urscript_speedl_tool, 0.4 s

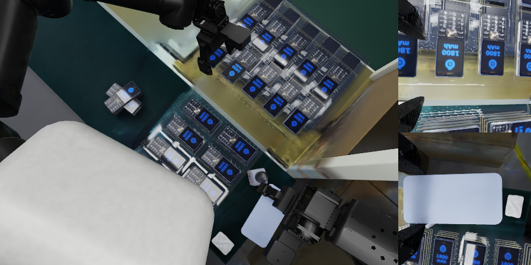R 217 715 -68, 0 100 0, -83 0 56, 80. L 74 787 370, 25 94 -22, -66 0 -75, 92. Camera 891, 0 99 17, 100 0 0

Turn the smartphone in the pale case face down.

speedl(in_tool([-0.004, 0.002, 0.052, -0.11, 0.03, 0.67]), a=5) # right
rq_move(147) # right
speedl(in_tool([0.001, 0.001, 0.001, 0.00, 0.00, 0.00]), a=5) # left
rq_move(0) # left
